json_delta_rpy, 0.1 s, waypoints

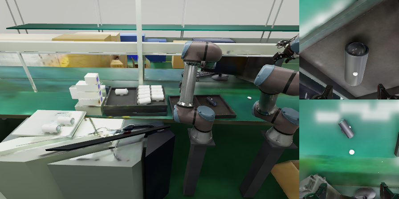R 373 -331 381, 50 -3 -87, -1 100 -5, 88. L 440 339 53, -56 29 -77, -46 -89 1, 75. Camera -861 599 796, 85 4 -53, 5 -100 0

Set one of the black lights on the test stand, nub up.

{"left": {"position": {"x": -0.8, "y": -4.3, "z": -54.9}, "rotation": {"roll": 0.0, "pitch": 0.1, "yaw": -0.4}, "grip": 0.85}}
